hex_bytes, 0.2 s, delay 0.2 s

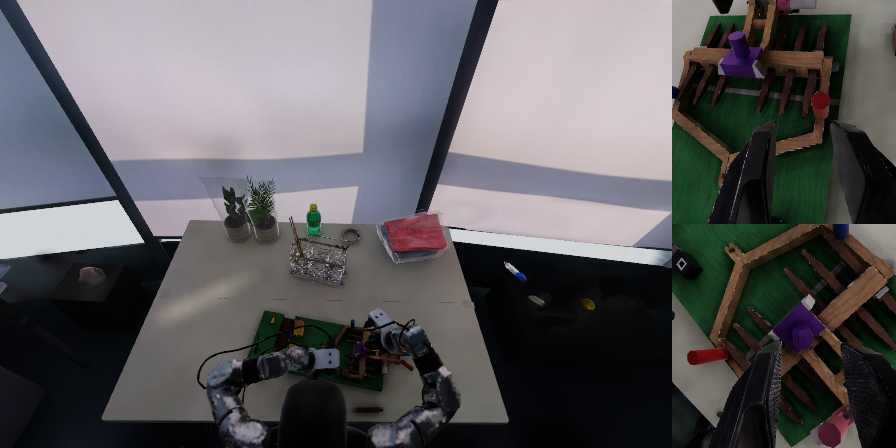R 135 956 405, -46 84 27, 78 24 59, 32. L 31 963 342, 73 67 16, 2 21 -98, 30. Camera 1073, 2 73 69, 100 -3 0

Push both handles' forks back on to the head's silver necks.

7D47F37E682B82380D9888008008008008008009E6
